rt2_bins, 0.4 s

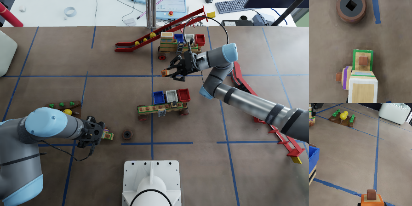R 561 -91 90, 6 81 -58, 94 15 31, 32. L 252 280 51, -1 1 -100, -98 20 1, 32. Camera 184 -5 699, 32 -2 -95, -3 -100 1

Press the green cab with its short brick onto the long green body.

0 131 145 153 110 188 82 255 148 108 177 101 124 137 254
